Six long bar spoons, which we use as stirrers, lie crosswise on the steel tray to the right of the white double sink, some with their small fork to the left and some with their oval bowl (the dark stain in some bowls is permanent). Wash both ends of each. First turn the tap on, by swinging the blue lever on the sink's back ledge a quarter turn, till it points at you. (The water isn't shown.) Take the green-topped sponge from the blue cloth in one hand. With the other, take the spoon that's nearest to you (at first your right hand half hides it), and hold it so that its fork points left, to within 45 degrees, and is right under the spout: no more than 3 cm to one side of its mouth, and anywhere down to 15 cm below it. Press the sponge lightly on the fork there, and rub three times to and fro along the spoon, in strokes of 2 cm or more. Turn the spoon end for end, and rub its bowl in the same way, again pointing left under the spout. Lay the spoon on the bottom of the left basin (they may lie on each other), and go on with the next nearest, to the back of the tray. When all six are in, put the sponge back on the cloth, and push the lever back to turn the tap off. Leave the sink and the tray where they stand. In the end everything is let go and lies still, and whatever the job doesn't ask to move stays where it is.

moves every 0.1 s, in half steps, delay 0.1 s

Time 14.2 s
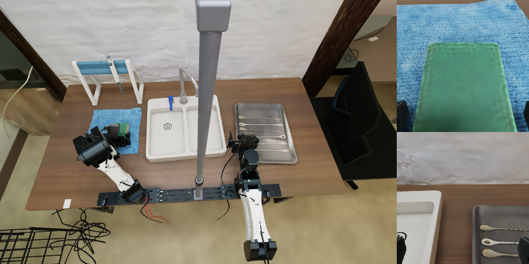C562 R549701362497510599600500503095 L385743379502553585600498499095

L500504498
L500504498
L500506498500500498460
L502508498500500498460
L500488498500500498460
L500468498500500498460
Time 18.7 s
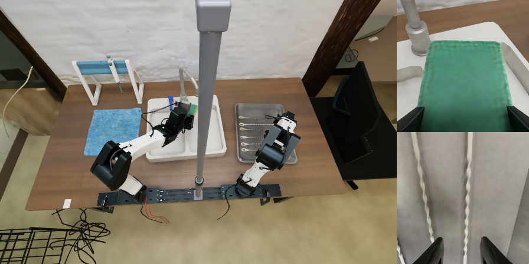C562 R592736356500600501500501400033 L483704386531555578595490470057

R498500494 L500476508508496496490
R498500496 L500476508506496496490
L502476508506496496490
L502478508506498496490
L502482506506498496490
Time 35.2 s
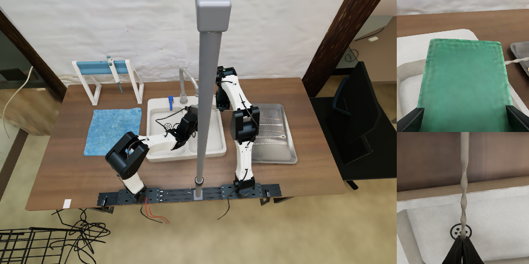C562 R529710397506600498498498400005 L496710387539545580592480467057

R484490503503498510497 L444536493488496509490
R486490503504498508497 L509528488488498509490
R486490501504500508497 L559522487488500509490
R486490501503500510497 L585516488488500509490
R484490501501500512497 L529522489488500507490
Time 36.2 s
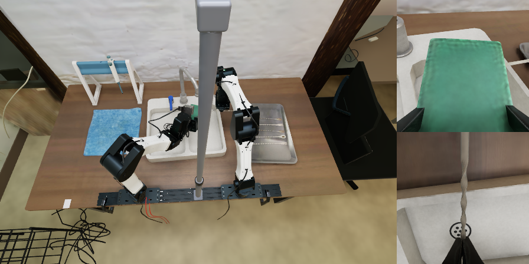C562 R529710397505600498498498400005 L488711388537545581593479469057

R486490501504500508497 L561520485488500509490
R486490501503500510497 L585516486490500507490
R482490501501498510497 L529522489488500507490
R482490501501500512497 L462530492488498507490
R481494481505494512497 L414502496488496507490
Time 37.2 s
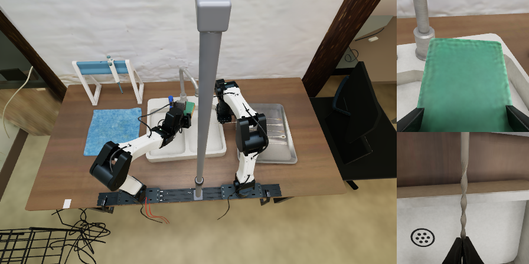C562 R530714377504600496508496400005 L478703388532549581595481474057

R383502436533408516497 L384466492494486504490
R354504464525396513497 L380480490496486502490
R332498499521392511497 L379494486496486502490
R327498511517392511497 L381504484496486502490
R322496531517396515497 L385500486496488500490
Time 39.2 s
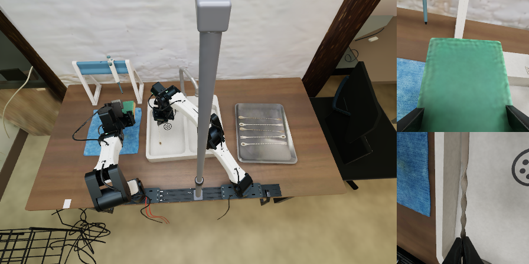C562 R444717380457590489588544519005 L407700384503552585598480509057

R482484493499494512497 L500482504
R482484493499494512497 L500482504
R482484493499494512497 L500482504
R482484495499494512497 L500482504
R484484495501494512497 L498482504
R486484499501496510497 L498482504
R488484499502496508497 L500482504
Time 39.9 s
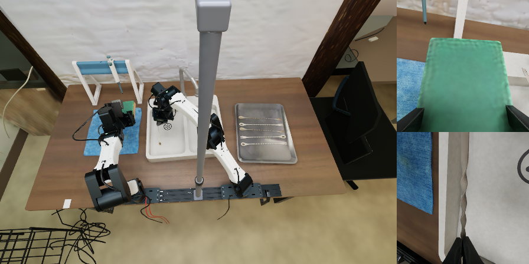C562 R444718380456589487587546519005 L407700384503552585598480508057

R488478501504496508497 L500482504
R490478503504498508497 L500482504
R490480503504498506497 L500482504
R490480501504498506497 L500482504
R490480503504498506497 L498482504
R490482501504498506497 L498484502
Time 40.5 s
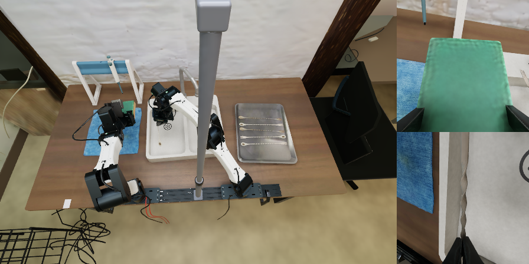C562 R443718379455588487586547519005 L407700385504552585598480508057

R490482503504498506497 L500490500
R490482501504498506497 L500494500
R490482501504498506497 L500494500
R490482501504498506497 L500494500
R492508502506498500497 L500494500
R492532502506498496497 L498494500
R494582504509498484497 L498494500
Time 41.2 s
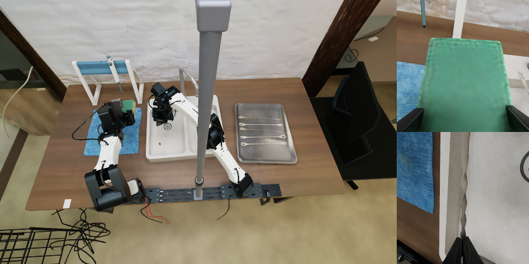C562 R443718379455588487586547520005 L407699385504551586598480508056

R498618506511498475497 L500494500
R497632512513500473497 L500496498
R501646512510500470497
R505626512507502476497 L500496500
R507598514507502482497 L500496500
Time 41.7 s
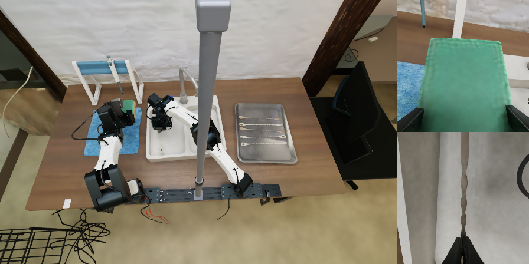C562 R442736378467594489591535524005 L407699385504551586598480508056

R505560514507504488497 L500496500
R503540514506504492497 L498496500
R503532510504502494514 L498496500
R504532506502502494512 L500496500
R506532502500502494509 L500496500
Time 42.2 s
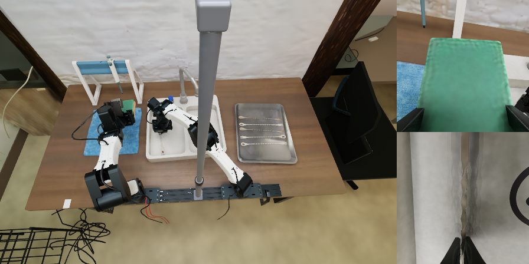C562 R442742379470595492592531524011 L407699385504551586598480508056

R506532500498502494500 L500496500
R508532500498502492500 L500496500
R508532500498502492500 L498496500
R510504495498502494500 L498496500
R510478491 L500496500
R517426481498504500500
R521374473
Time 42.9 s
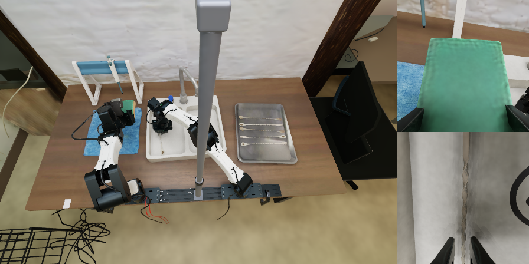C562 R443742379471595491592530524016 L407699385504551586598480508056

R556352461506518500500
R589356450508534496500 L498496498
R631406443511550487500 L498496498
R642454455515560479500
R652494470513566475500
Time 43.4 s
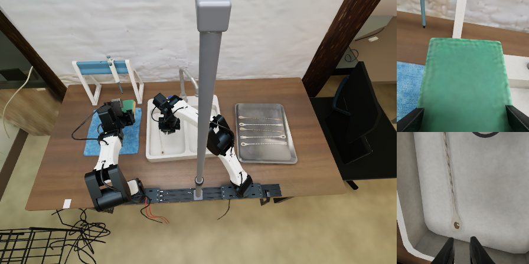C562 R459720367474596495596526511016 L407699385504551586598480508056

R655508486513570475500
R658504500511570479506
R667496515513572483506 L498496500
R671492525513568489505
R673496525509564490500
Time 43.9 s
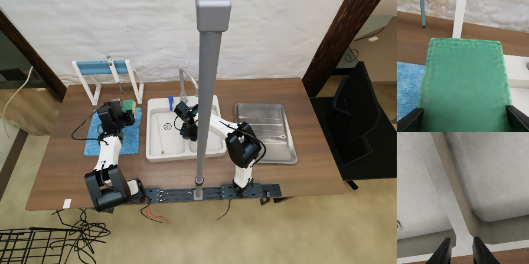C562 R491721360488599504596512474021 L407698385504551586598480507056

R671500527506562492500 L526498501500502502490
R669502525504558492500 L550498501500506502490
R669506519502558492500 L596496501500512502490
R671506515500558492500 L628500501498516500490
R672508509497560490506 L644508497496516498490
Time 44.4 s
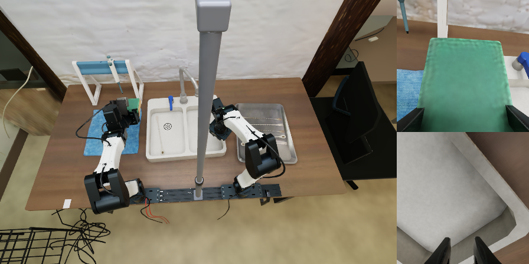C562 R525720364493599509576511436022 L418696386510549586598482499056

R672508505492560492506 L638516495494512498490
R670510499488562491505 L632518497494508500490
R671514493486562493500 L628514501494508500490
R667518490482562495500 L630512507496506500490
R664518496482562497500 L630506513498506500490
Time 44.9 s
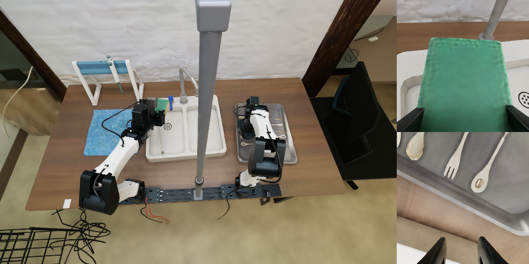C562 R560722366498600508539508408029 L451695385528551582596482479056

R650532498484552497500 L630508513498506500490
R634548495486544497500 L627506515500506500490
R604570493488528497500 L607522516502502498490
R586582498492516496500 L589540513
R558558503498506494500 L545538512502492498490
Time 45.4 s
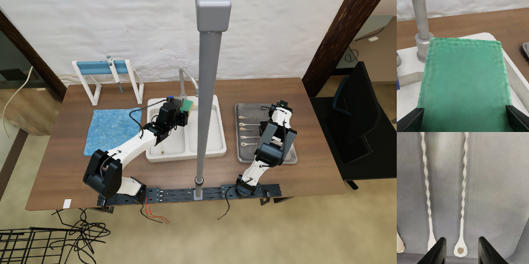C562 R586730365497600500506500400029 L479697385538552576593482467056

R536534502498502494500 L517522513502490498490
R520516495496500494500 L499504514504488498490
R512512493494500496500 L497504512504490498490
R511512489494500496500 L495506510502490500490
R511512489492502496500 L495508510502492500490
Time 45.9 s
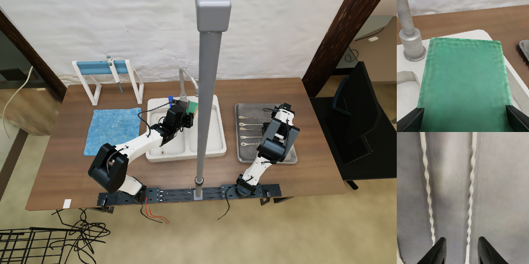C562 R590735367498600502505503400029 L484700386537552577593482467056

R511512487492502498500 L498510508500492500490
R509512486492502498500 L498510508500492500490
R509512486492502498500 L498510508500492500490
R509512486492502498500 L498510508500492500490
R509512486492502498500 L498510508500494500490
R509512486492502498500 L498510508500494500490
R509512486492502498500 L498510508500494500490
R507510488494502498500 L500510506500494500490
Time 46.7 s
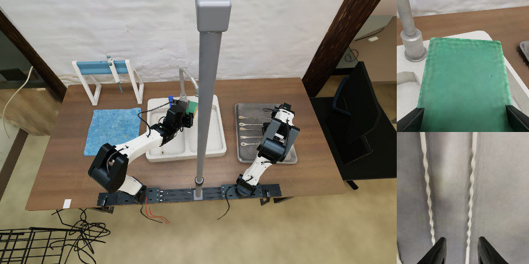C562 R591735367499600502505502400029 L483700386537552577593482467056

R505506490 L502510506
R502504492 L500510506500494500490
R502504494 L498510506
R502502496 L498508506
R502502496 L498508506
R502502496 L498508506
R502502496 L498508506
R502502496 L498508506
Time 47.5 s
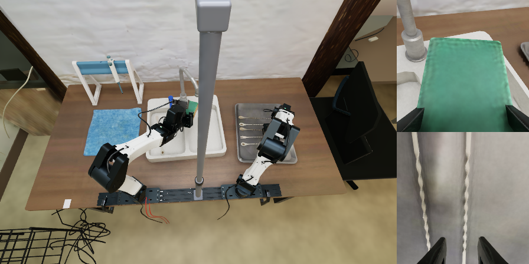C562 R591736366500600500505500400029 L483700386536552578593482468056

R502502496 L498508506
R502502496 L500506502
R502502496 L500502500
hold
hold
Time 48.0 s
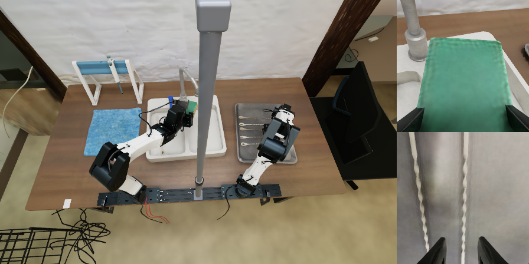C562 R592736366500600500505500400029 L483701387535552578594482471056

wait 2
R498516502
R498532502
R498538502
R500536504
R501528510
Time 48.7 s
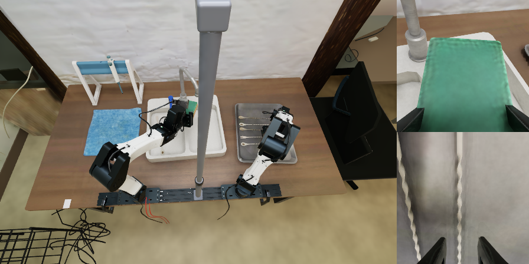C562 R591741364499600498505498400029 L483701387535551579594482471056

R503524510
R502524508502498498494
R502524508502498500494
R502524506502500500494
R500524506
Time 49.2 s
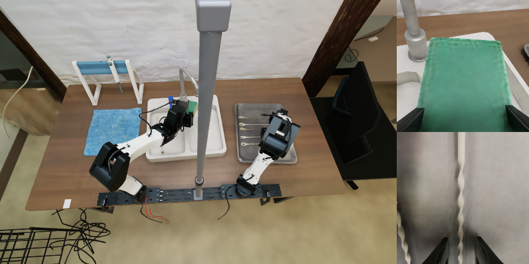C562 R591746365499600499505499400023 L483701387535551579594482471056

R500524506502500500494
R498526502500500500495
R498526500498500500481
R498526496498500500483
R496526496
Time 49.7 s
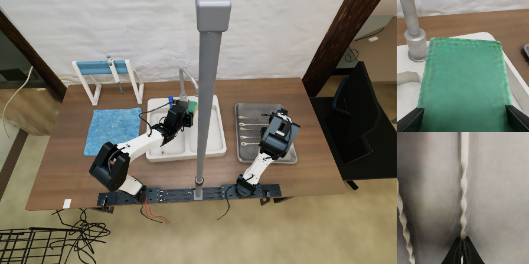C562 R592746366500600500505500400005 L483701387535551579594482470056

R496526496
R496526496
R496526496
R496506496
R496486496
R488444497498492502497
R480400501498486500497
R449360509500460500497
R425334520504434498497
R395358527502396500497
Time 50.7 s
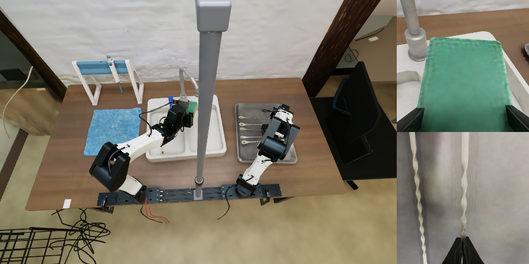C562 R589734367500600499514499401005 L483701387535552578594482471056

R383392524496372502497
R385430524492358502497
R392448529494350502497
R400458537496346502497
R404468543496344502497
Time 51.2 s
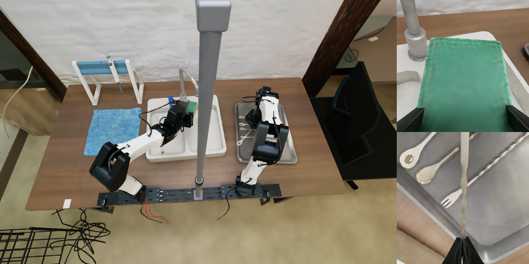C562 R568717376501600501581500442005 L483701387535552578594482471056

R404474545496342502497
R404474545498342502497
R404472545498340502497
R404470545500340502497
R402472545498340502497
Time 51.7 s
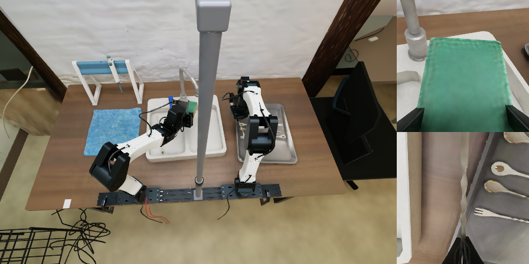C562 R549714387500600500594500535005 L483701387535552578594482471056

R402474543498340502497
R400474541496338502497
R400474537494338502497
R431480517494382502497
R462488496494428502497
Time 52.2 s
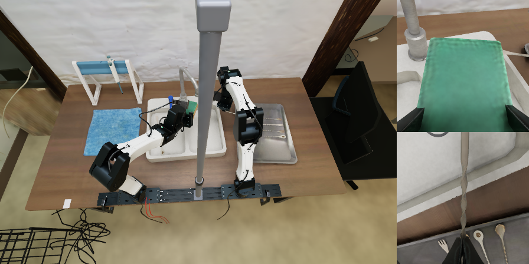C562 R530710399501600502525498597005 L483701387535552578594482471056

R487492479492464502497
R495490484494482502497
R493490488496490502497
R493490490496494504497
R491490490496496504497
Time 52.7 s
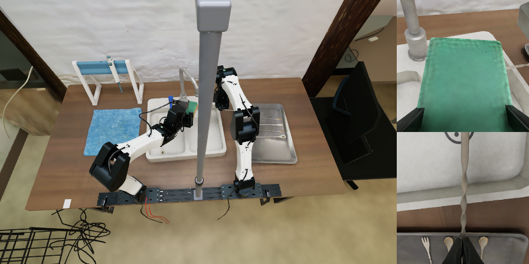C562 R527710398501600500503500600005 L483701387535552578594482471056

R490490491
R490490491
R490490493
R490490493
R490490493
R490490493
R490490493
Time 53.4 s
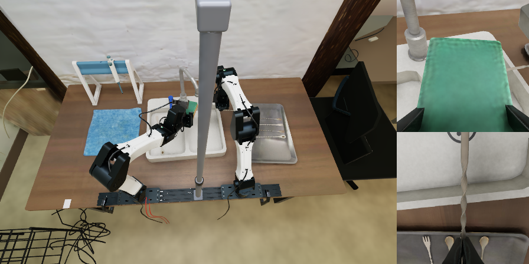C562 R527710398502600500502500600005 L483701387535552578594482471056

R490492495
R490498495
R490500495
R490502495
R492502498
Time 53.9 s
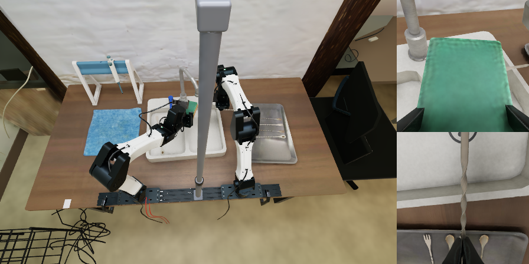C562 R527708398501600499502501600005 L483701387535552578594482471056

R490502497
R490502497
R490502497
R492502498
R492502498
R490502497
R490502497 L524542499
R490502497 L548582496
R492502498 L578586496
R492502498 L592560499
R484498497500500508497 L538532502
R476492497501498512497 L486528499
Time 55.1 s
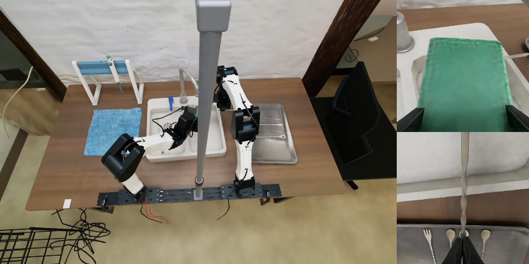C562 R531710398506600498503502600005 L492711387532550581595484473056

R466492494501498514497 L442526497494506498490
R466492494501498514497 L420528494492508500490
R472492495501498514497 L464526492490506505490
R482490497501500510497 L522524491490506507490
R486490497502500508497 L571522488490506509490
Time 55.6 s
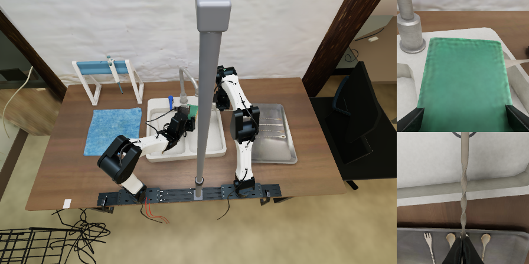C562 R528710398503600498502502600005 L485711388534546582594479473056

R486490497502500508497 L593518489490506507490
R486490499504500508497 L535526490490504507490
R484490501504500508497 L472534491488504507490
R484490501504500508497 L422542494488502509490
R486490501504500508497 L400542495488502509490
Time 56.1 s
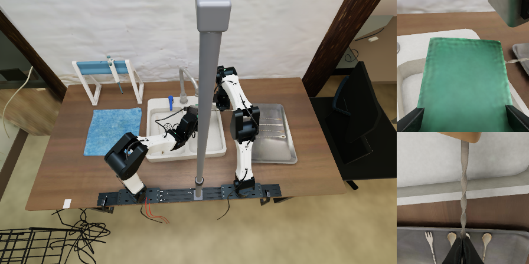C562 R529710397504600497502503600005 L495710387537545581593479469056

R486490501504500508497 L452538494487502511490
R488490501504500506497 L517532489487504511490
R488490501504500506497 L569524487490506509490
R488490501504500506497 L593518487490506509490
R488490501504500506497 L535526490490504507490
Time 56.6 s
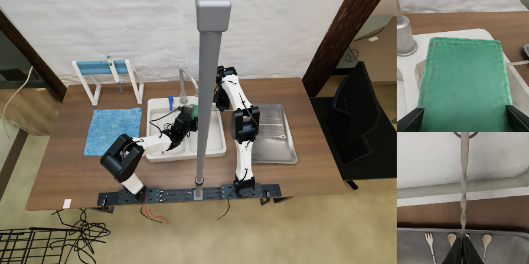C562 R528710397503600497502503600005 L491710388535546582594480471056

R486490501504500508497 L472534491488504507490
R486490501504500508497 L420542496488502507490
R486490501504500508497 L396542497488500509490
R488490501504500508497 L452538494487502511490
R488490501504500506497 L519532489487504511490
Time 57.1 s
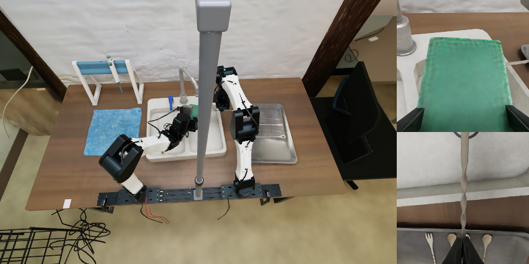C562 R528710397503600497502503600005 L487711388536545581593478471056

R490490501504500506497 L569522485489506511490
R490490501504500506497 L593520487490506509490
R492490502504500506497 L535528490488504509490
R490490501504500506497 L470538490488502509490
R490490501504500506497 L420510494488500507490
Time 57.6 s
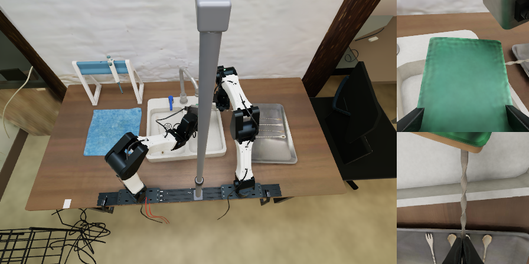C562 R528710397503600497502503600005 L497710387537545581593480469056

R490490501504500506497 L396478495488500509490
R492490502504534504497 L418440496488502509490
R494490502506568502497 L456408492492506508490
R496492504506612500497 L491430490494510506490
R498492504506642500497 L502460492494510506490
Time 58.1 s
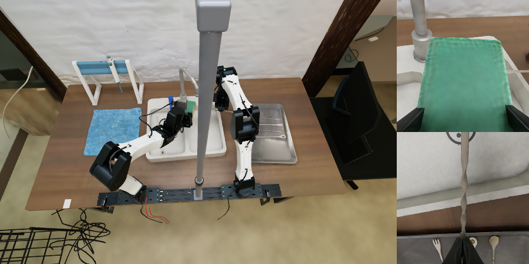C562 R527710397500600497519503598005 L482700388533548581594480473056

R498492502504660498497 L501496490492508508490
R498492500504670498497 L498506492492506506490
R500490500504674498497 L502494498498504504490
R500492500504676498497 L502488500
R500490500504678498497 L502486502
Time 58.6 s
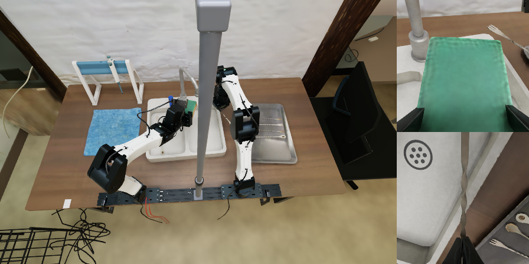C562 R527710398500600497590501543005 L482699386534552579594481472056

R500490500504680498497 L500486504
R502492500504680496497 L502488504
R502492502504680496497 L504490502
R504492502504680496497 L504496502
R504492502504680496497 L506504502
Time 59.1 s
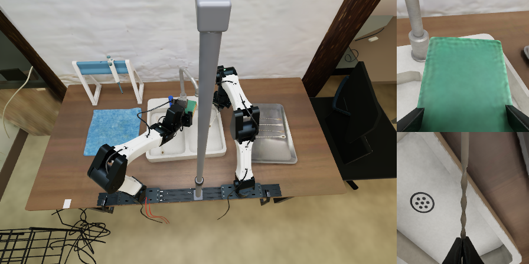C562 R527710397499600497582499442005 L482699386534552579594481472056

R504492502504664496497 L508510504
R506492502504650494497 L508518502
R506492502504604494497 L506520502
R506492500504564494497 L504516502
R506492500504534494497 L504508504
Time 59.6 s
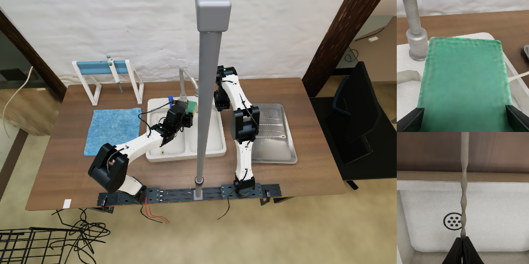C562 R526710397498600497510497401005 L482700386535551579594481471056

R506490500504518496497 L504504504
R506492500504510496497 L502506502
R506492500504506496497 L502506502
R508492500504504494497 L502508502
R508492500504504494497 L502508502
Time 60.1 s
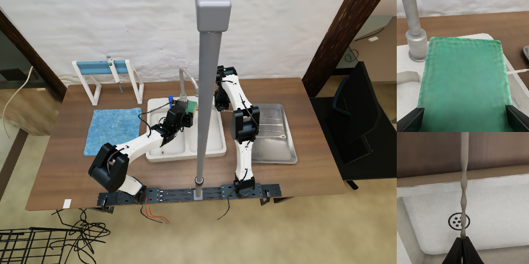C562 R526710397498600496500496400005 L483700387535551579594481471056

R508492500504504494497 L502508502
R508492500504504494497 L502508502
R508492500504502494497 L502508502
R508492500504502494497 L502506500
R508492500504502494497
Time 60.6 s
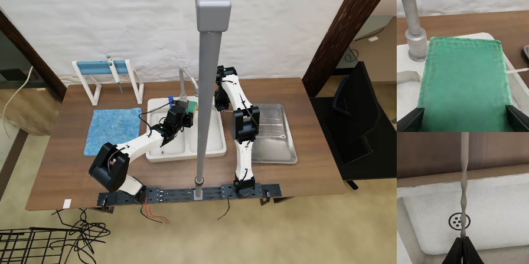C562 R526710397498600496499496400005 L483701387535551579594481471056

R508492500504502494497
R508492500504502494497
R508492500504502494497
R508492500504502494497
R508492500504502494497
R506492500
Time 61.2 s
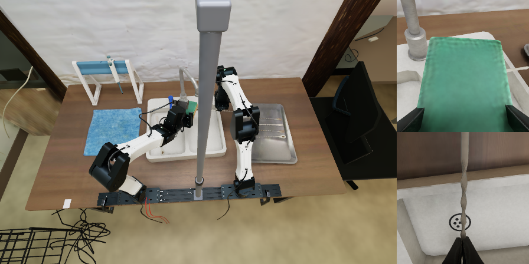C562 R527710397499600497499497400005 L483701387535551579594482471056

R504492500
R502496500
hold
R500496500
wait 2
L524542499
R502496500 L548584498500498502490
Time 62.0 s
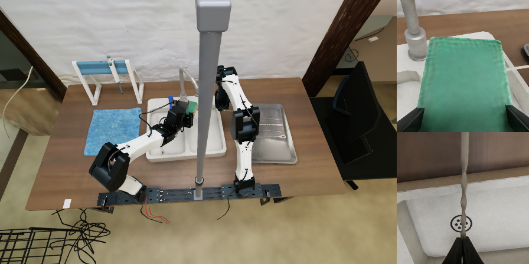C562 R527709397500600498498498400005 L483701387535551579594482470056

L578586496
L590558499
R486494497499498510497 L532532498
R478494497499498514497 L478532497494500498490
R476494495499498516497 L428536494490500499490
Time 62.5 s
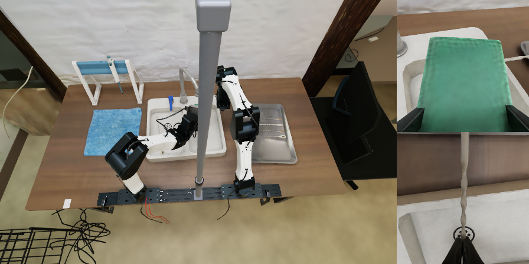C562 R530710398507600499497499400005 L495710387533547582594484471056

R478494497499498514497 L406540491488502503490
R486494495499498510497 L452540490486500507490
R492492496500498508497 L511536487486502509490
R496492496 L561532485486502509490
R496492496 L585526484486502509490
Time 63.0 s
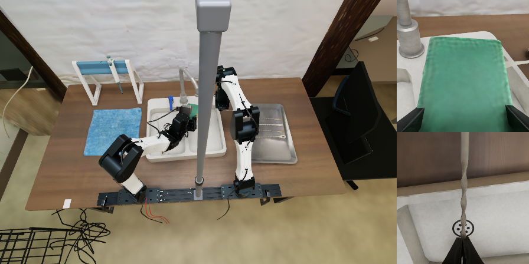C562 R528710398504600499498499400005 L488710388533544583594482472056

R494492496500498506497 L531532486484504507490
R492492496500498508497 L467542486484502507490
R492492498500498508497 L416546490484500507490
R494492498500500508497 L394550491484500507490
R494492498 L446546489484500509490
